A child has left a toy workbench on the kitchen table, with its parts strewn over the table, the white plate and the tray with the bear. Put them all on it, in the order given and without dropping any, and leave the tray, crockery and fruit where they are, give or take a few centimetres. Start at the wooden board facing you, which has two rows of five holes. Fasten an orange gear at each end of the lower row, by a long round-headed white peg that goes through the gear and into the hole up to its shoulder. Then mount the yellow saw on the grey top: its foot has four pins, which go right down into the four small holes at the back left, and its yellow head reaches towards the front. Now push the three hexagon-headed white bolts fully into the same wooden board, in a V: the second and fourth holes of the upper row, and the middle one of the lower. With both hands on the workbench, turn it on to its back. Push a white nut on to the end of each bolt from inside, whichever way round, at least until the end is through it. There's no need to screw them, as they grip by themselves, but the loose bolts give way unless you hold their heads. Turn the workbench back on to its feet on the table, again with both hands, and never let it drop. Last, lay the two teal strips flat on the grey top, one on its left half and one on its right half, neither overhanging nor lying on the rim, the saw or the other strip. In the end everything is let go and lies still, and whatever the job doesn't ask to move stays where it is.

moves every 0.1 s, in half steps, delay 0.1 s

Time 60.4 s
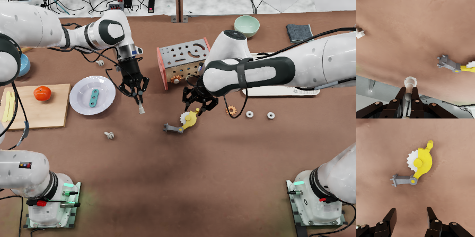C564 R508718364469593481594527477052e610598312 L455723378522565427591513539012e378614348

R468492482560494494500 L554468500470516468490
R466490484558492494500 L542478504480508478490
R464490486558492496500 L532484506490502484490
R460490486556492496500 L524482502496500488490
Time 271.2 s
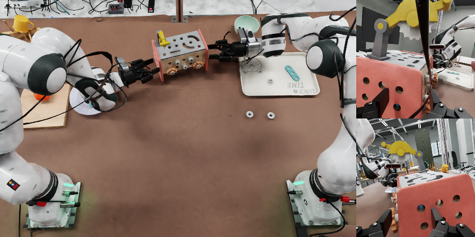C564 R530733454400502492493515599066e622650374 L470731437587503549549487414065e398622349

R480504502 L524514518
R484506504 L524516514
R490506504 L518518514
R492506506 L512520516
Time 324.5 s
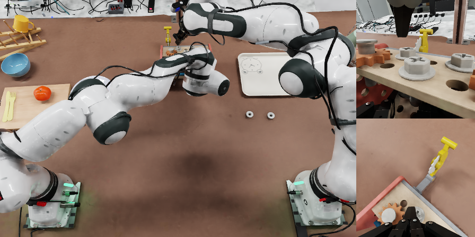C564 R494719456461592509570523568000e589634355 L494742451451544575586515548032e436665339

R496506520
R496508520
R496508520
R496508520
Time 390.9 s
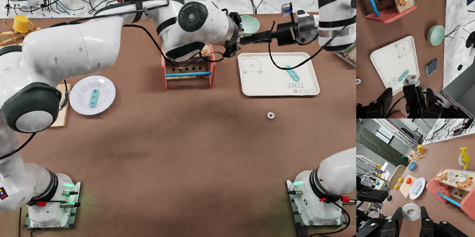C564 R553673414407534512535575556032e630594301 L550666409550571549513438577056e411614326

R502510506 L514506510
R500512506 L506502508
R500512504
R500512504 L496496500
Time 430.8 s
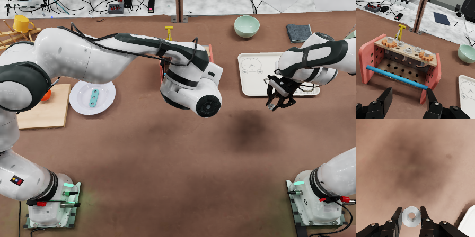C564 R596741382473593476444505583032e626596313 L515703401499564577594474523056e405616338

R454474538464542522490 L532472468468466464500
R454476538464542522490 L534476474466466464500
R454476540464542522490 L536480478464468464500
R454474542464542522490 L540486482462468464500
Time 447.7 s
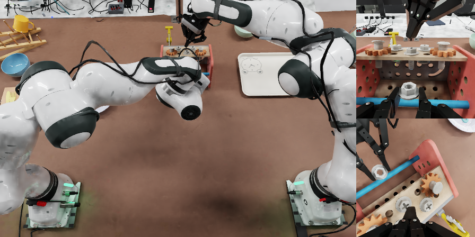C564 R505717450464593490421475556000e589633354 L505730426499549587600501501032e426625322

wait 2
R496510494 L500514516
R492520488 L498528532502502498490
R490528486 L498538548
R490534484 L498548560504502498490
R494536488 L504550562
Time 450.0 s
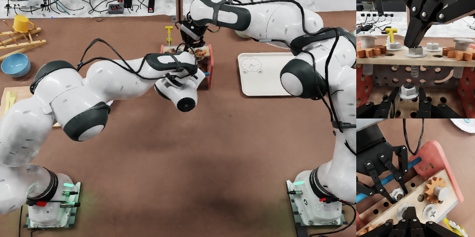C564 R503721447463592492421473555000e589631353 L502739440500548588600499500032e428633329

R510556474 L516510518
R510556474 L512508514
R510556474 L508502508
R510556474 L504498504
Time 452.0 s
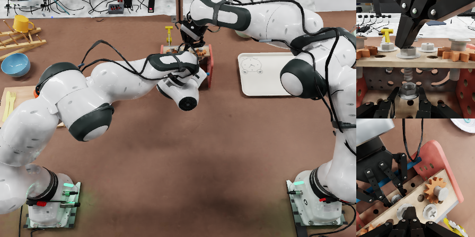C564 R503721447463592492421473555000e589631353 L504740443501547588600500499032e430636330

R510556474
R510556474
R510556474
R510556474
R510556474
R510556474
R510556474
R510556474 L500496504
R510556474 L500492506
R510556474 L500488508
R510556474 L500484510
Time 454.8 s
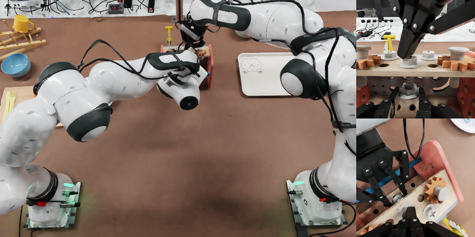C564 R503721447463592492421473555000e589631353 L504736443499545589600502500032e430635329

R510556474 L506474516512502496490
R510556474 L506474516512502496490
R510556474 L506474516512502496490
R510558474 L506474516512500498490
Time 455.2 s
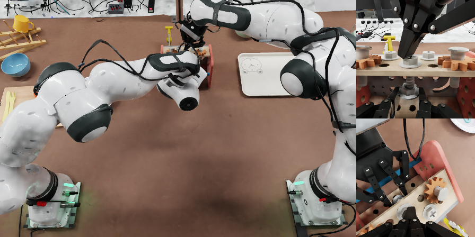C564 R503721447463592492421473555000e589631353 L503736443500544590600501500032e430635329

R510558474 L506476516510500498490
R510558474 L506476514508500498490
R510558474 L508476514
R510558472 L508476512
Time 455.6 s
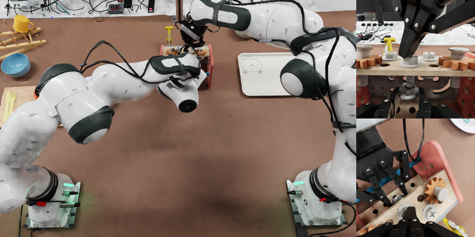C564 R503721447462592492421473555000e589631353 L503736444500541591600501500032e430636328

R510560472496502496500 L508478512
R512562470494502496500 L508480510
R512564468494502496500 L508482508
R512568466492500496500 L508486504
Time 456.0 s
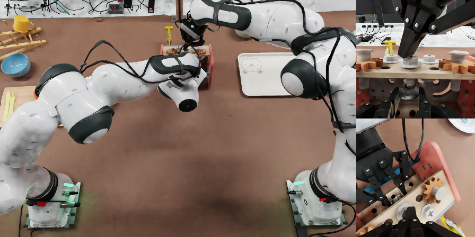C564 R503720448462592493421472555000e590630352 L503735445500540592600500500032e430636328

R512570466492500494500 L508488502
R512572464492500494500 L508490502
R512572464492500494500 L508490502
R512562470492500494500 L506498500496502500490
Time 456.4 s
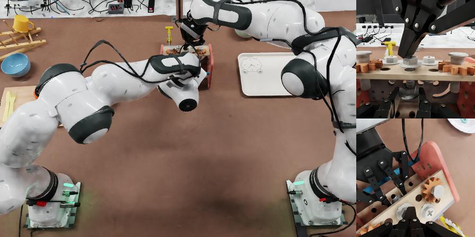C564 R503719448462592493422471555000e590630352 L503735445500540592600500500032e430636329

R510554476492500494500 L506506496492502500490
R510544480492500494500 L506514494488502500490
R508536484492500494500 L506524492484502500490
R506530490492500494500 L504534488480502502490
R506522494492500494500 L502544484476502502490
R504520500494502494500 L502546478476500502490
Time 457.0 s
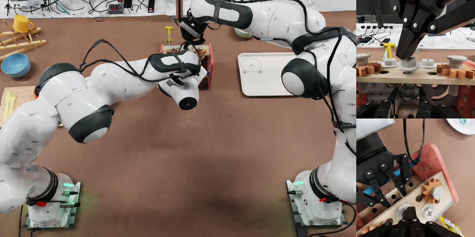C564 R503718448462592493421472555000e590630352 L504734446500540592600500500032e430636329

R504518508494504494500 L500550474476500502490
R502512514496504496500 L498560466476500502490
R500510516496504496500 L498566464478500502490
R496506518 L498568464478500502490
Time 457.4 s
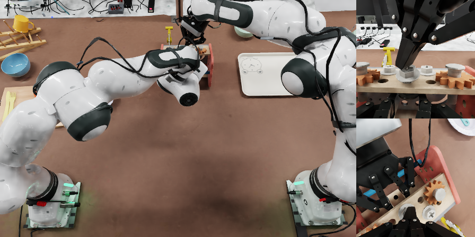C564 R504717447463592490420474554000e590631353 L504731448500540592600500500032e429635330

R494500520498506498500 L498568462478500502490
R492498520500506500500 L496566466478502500490
R494500516 L494556472484502500490
R494506512 L490542482490500500490
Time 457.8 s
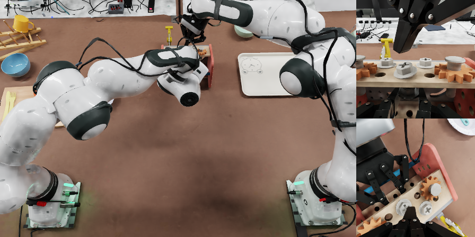C564 R504716449464593490420474554000e590632354 L505735445501546589600500499032e429635331

R494508510 L490530488494498502490
R494510508 L494516494
R494510508 L498506498
R496508508
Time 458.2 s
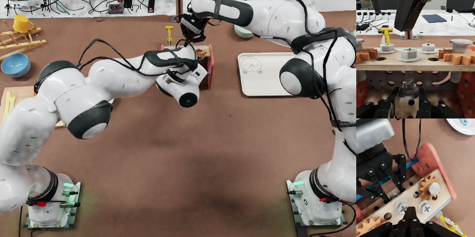C564 R504716449463593490420474555000e590632354 L504740443501550587600500499032e429636332

R496506508 L498494502
R498502506 L500494502
L498494502
L498494502
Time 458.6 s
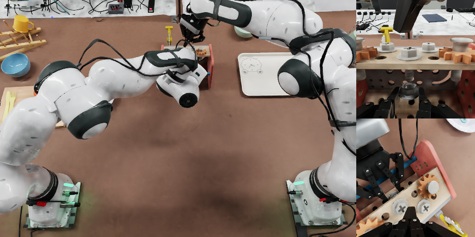C564 R503717450463593490421475556000e589634355 L504740443501550587600500499032e429636332

L498494502
L500494502
L500494502
L500494502
L500496500
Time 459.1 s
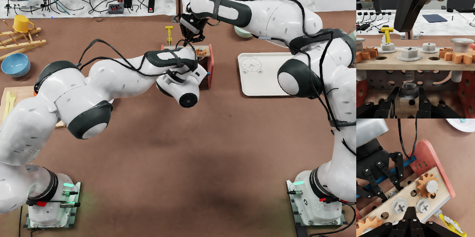C564 R503717451463593491421474556000e589634355 L504740443500550587600501499032e429636332

L502496500
L502496500
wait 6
R502510492 L502498500
R502520486 L504494498
R504528482 L504494498
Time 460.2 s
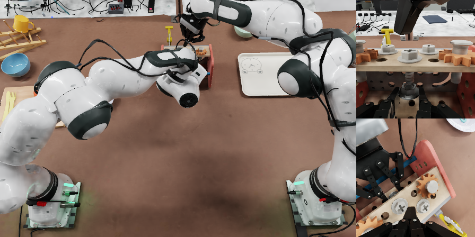C564 R503717450463593491421475556000e589634355 L504739443500549587600501499032e429636331

R502532480 L504496498
R500532482
R498530480
R500528480
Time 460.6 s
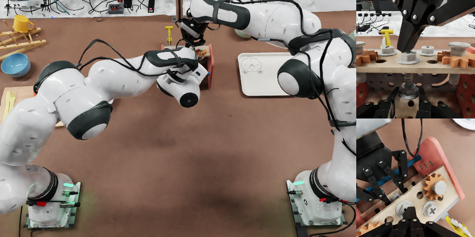C564 R504722449464593489421476557000e589634355 L505738443500549587600500500032e429636331

R502534474
R504540472
R504540472
R506546468
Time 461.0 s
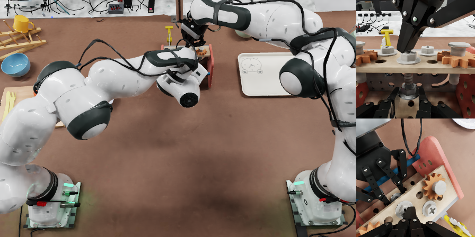C564 R504722449463593492422474557000e590632354 L505738443500549587600501499032e429636331

R506552466
R508556464
R508562460496496498500
R510566458496496498500
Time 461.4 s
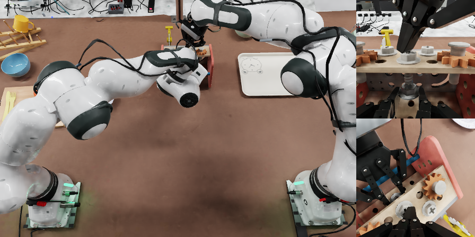C564 R504722449463593493422473557000e590631353 L505738443500549587600501499032e429636331

R510564458494496498500
R510564458494494498500
R510564458494494498500
R510564458492494496500
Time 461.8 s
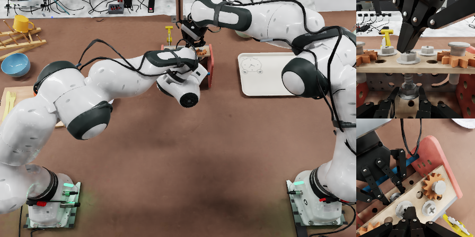C564 R504722449462593494423472557000e590630353 L505738443500549587600501499032e429636331

R510566458492494496500
R510564458492494496500
R510564458492494496500
R510564458492494496500
R510564460492494496500 L500496504504500500490
R510564458492494496500 L500490506506498500490
R510564458492494496500 L500484508508500498490
R510564460492494496500 L504482508508500498490
R510564458492494496500 L504484506506500498490
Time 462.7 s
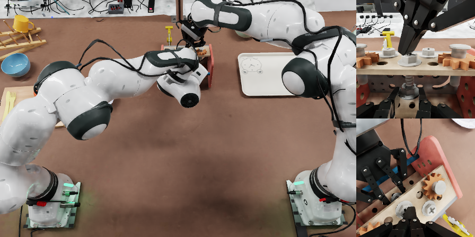C564 R504722449462592494423472557000e590630353 L504738444499548588600501500032e429636331

R510564458492494496500 L504486506
R510564460492494496500 L502490504
R510564460492494496500 L502492504
R510564460492494496500 L500494504
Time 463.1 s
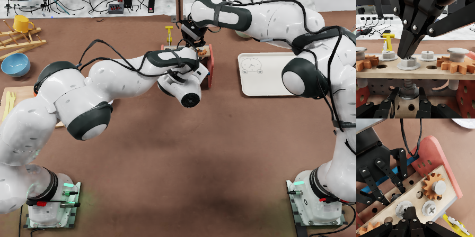C564 R504722449462592494423472557000e590630353 L505736444499547588600501501032e429636331

R510564460492494496500 L502494504
R510564460492494496500 L500490504508502498490
R510564460492494496500 L502484506512502498490
R510564460492494496500 L502482508514502498490
R510564460492494496500 L502482506516502500490
R510564460492494496500 L500490506512502500490
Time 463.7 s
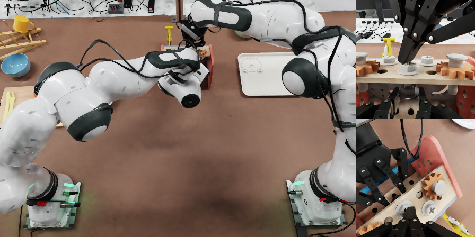C564 R504722449462592494423472557000e590630353 L505734445499544590600501501032e430636330

R510564460492494496500 L500496502508504500490
R510564460492494496500 L502500502506504500490
R510564460492494496500
R510564460492494496500
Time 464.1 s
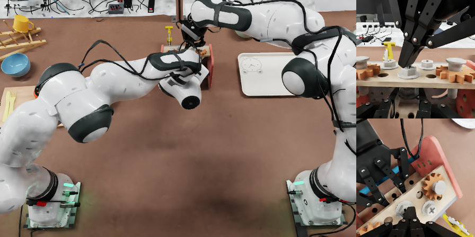C564 R504722449462592494423472557000e590630353 L505733445498541591600501501032e430636329

R510564460492494496500
R510564460492494496500
R510564460492494496500
R510564460492494496500
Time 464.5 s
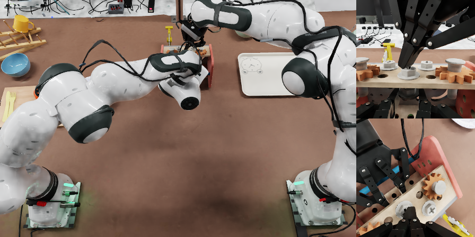C564 R504722449462592494423472557000e590630353 L505733446499540592600501500032e430636329

R510564460492494496500
R510564460492494496500
R510564460492494496500
R510564460492494496500
R510564460492494496500
R510564460492494496500
R510564460492494496500
R510564460492494496500
R510564460492494496500
R510564460492494496500
R510564460492494496500
R510564460492494496500
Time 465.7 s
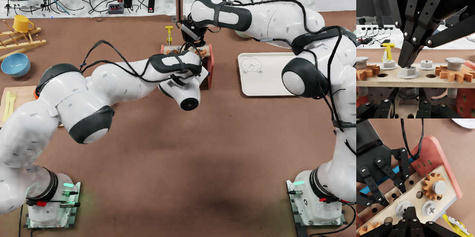C564 R504722449462592494423472557000e590630353 L505733446500539592600501500032e431636329

R510564460492494496500
R510564460492494496500
R510564460492494496500
R510564460492494496500 L500498500500500498514
R510564460492494496500 L500498500500500498507
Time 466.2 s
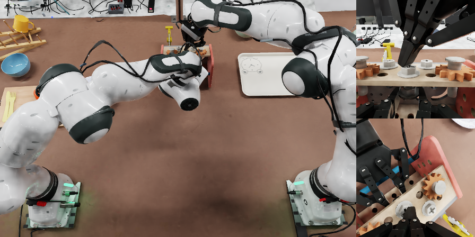C564 R504722449462592494423472557000e590630353 L505733445500539592600501500032e431636329

R510564460492494496500 L500498500500500500507
R510564460492494496500
R510564460492494496500 L496498502
R510564460492494496500 L496498502
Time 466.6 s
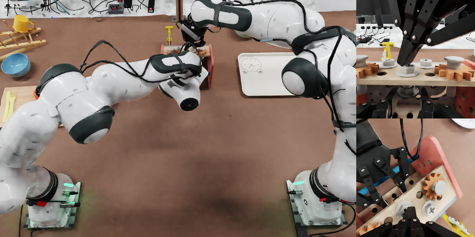C564 R504722449462592494423472557000e590630353 L505734445500539592600500500038e431636329

R510564460492494496500 L496498502
R510564460492494496500 L496498502
R510564460492494496500 L496498502
R510564460492494496500 L496498502
R510564460492494496500 L496498502
R508548466492494496500 L498510496496500500500
R504530474492494496500 L498522492490500500500
R502512482492494496500 L498528480486500500500
R500494490492494496500 L498532470484500500500
R498478500494496498500 L496518446484498500500
R494464516 L496500424484498500500
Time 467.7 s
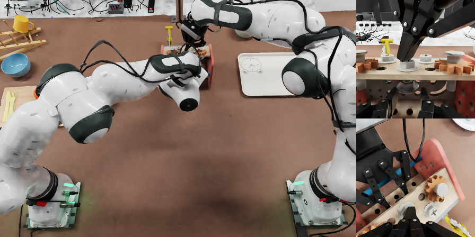C564 R505721447464593491421475556000e590630353 L505736444501542591600500499038e430636329

R492470522 L494476408484496500500
R492482520 L491454398486496502500
R490498514 L484458418488496502500
R496484508492508500540 L476446406488492506524
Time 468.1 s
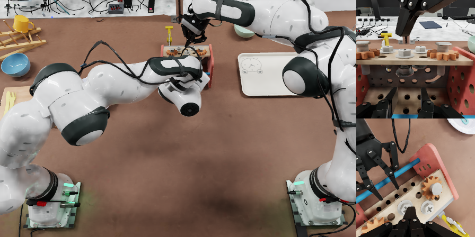C564 R505715448464593490421475556000e591631353 L507734434503545589600499498038e429631325

R502460504482516500540 L471440392484486508524
R508450500476520500540 L467434390480480514524
R512448496474524502540 L467426392476476518512
R510458492474524504537 L464430406474476518500
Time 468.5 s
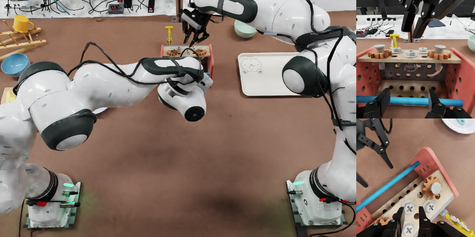C564 R507711447465592485425482563032e592631355 L506725422496549587600503504063e424623320

R506464486472526506524 L462434414468476520500
R502464478468528508512 L460440418464474520500
R498468480472524508500 L468456434468478516500
R500466480468526508500 L476462448466478516500
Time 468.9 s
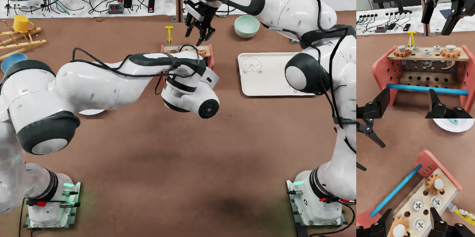C564 R511706445464591478433492574063e594631356 L501714410480558579598514515063e419616316

R502462478464530510500 L478472460460476516500
R504460478460534510500 L480480468452474516500
R508462480458536510500 L484482474448474514500
R508464482458538510500 L488488482446476510500
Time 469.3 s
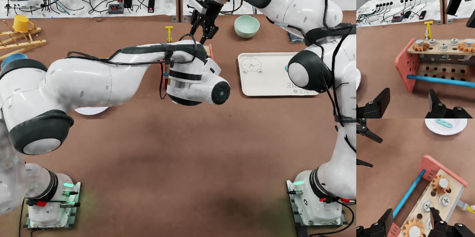C564 R514701442460586469446505584063e597631358 L495707404465567565594525524063e418615316

R508466482458538510500 L494496484444478508500
R508470484458538510500 L498504486442480504500
R508474482458538508500 L500508488440480500500
R508480482458538508500 L504510490440482496500
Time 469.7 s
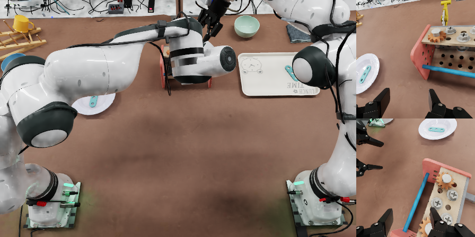C564 R519698440453579460462523590063e601631360 L489704403454578543589536529063e419617321

R510484482456538508500 L504510490438484492500
R510486484456538510500 L506508492438486486500
R512488486456538510500 L508508494438488482500
R514490488456538510500 L508508496440490476500
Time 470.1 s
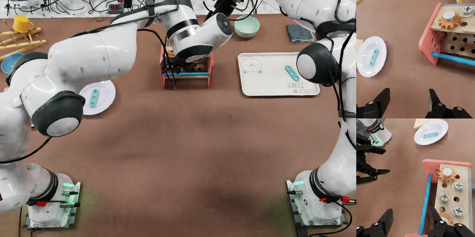C564 R522697439445570455479541589063e604631361 L485703404453587516586542527063e419622328

R514492488456540508500 L510508498442490472500
R514496490456540508500 L510508500444492468500
R516498492456540508500 L510506500446492464500
R516500494456540508500 L510506502448494460500
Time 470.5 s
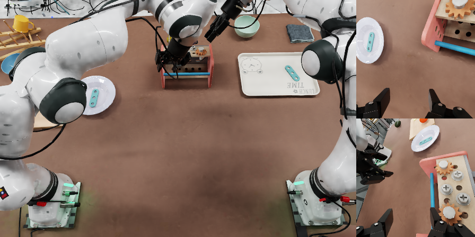C564 R526698439437561452493557582063e608631362 L481704405460591494588540524063e418625336

R518502496458540508500 L510504502450494458500
R518504498458540508500 L510504504454494454500
R518508502458542508500 L510504506456494450500
R516512506458544508500 L512504508460496446500
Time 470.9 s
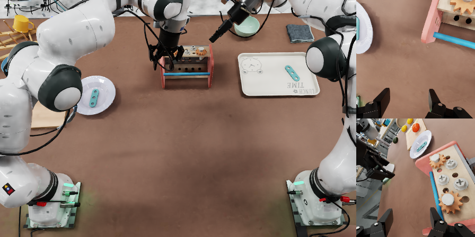C564 R530701440427550452508574566063e612631363 L478705408479593469594528521063e411627345

R516518512458544506500 L510506510464494444500
R518524516458544504500 L510508512470494442500
R518528520460544504500 L508508510474492440500
R516536526460546504500 L506504510478492438500
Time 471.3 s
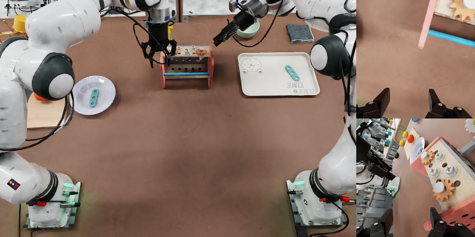C564 R534705441419540456518587546063e615631364 L475707413502589455597509522063e403627351

R516542530460546504500 L502500508482492438500
R518548534460546504500 L500496510486490438500
R520554538460546504500 L500494512490488438500
R520560542458546504500 L500496516496486436500
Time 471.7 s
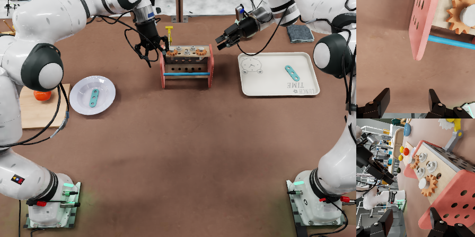C564 R538712444412532465525594524063e618632365 L473710417527581448595486526063e395625354

R520564546458546504500 L500498518498486436500
R522568548458546504500 L500500522502484438500
R522572550460546504500 L500500526506482440500
R522574552460546502500 L500500532510480440500
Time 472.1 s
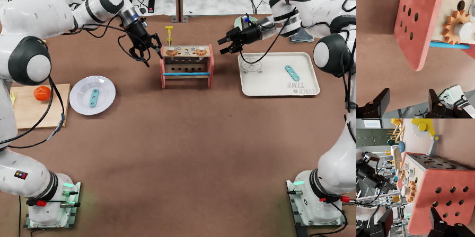C564 R542721449407526476527596498063e620635368 L470713422551570450586461532063e387623355

R522576552460544502500 L498502536512480440500
R496558544470536502500 L496502542516478442500
R472540534480528502500e482520508 L496504546518476444500
R468522526488520502500 L498514560520474446500
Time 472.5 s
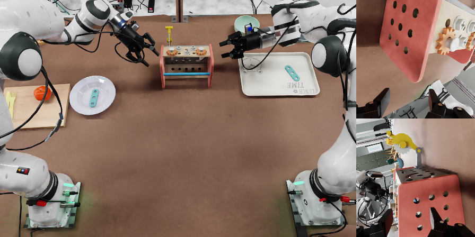C564 R544731454404523487525594477063e621640370 L468716428571556458570438536063e381623357

R476510520494514500500 L500526572522474450500
R488508520498512498500 L504522564518480460500
R496506520500512498500 L506530572516480464500
R500506522500512498500 L508532582518478464500
